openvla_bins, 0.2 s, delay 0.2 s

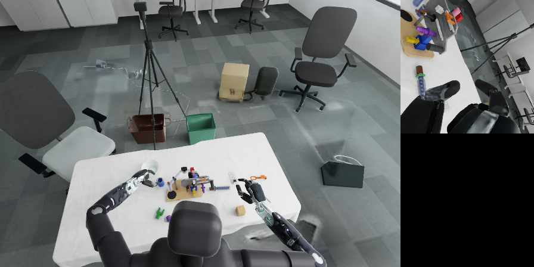R 198 257 1012, -63 -36 68, 25 -93 -26, 23, tips 17 18 127, 21 72 146, 6 38 86, -11 34 83, -29 33 81. L -278 276 1190, 46 40 79, -36 -73 58, 57, tips -35 -3 127, -37 81 145, -11 34 84, 6 36 82, 22 39 80. Camera 1186, 0 -63 -78

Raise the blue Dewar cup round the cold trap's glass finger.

128 128 128 128 128 128 76 128 128 128 128 128 128 128 128 128 128 128 128 128 128 128 132 133 138 128 128 128 170 128 128 128 128 128 128 128 128 128 128 128 128 128 128 128
